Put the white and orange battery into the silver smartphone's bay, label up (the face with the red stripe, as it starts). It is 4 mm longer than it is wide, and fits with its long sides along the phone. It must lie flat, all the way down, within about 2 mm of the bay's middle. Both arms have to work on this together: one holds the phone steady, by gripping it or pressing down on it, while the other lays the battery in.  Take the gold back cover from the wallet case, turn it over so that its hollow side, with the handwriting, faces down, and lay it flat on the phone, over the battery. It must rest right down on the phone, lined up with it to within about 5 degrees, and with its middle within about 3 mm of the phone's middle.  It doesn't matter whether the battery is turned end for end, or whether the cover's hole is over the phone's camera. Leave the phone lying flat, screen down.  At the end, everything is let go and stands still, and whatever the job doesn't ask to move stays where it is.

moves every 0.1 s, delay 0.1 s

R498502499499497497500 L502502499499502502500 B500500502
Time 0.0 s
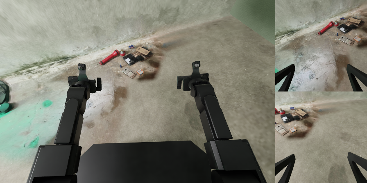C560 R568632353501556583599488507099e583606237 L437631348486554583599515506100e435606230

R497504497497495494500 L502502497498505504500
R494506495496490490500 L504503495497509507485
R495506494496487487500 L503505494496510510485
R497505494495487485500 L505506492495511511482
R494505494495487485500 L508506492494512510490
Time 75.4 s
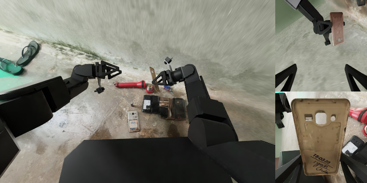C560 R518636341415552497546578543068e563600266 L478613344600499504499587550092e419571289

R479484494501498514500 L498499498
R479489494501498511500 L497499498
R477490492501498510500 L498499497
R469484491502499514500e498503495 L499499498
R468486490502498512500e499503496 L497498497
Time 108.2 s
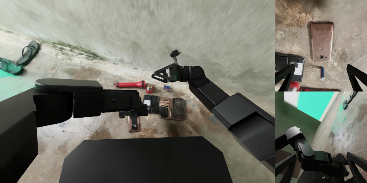C560 R514608334400500495498587550095e592589271 L491668308499600499401499490100e439572295

done
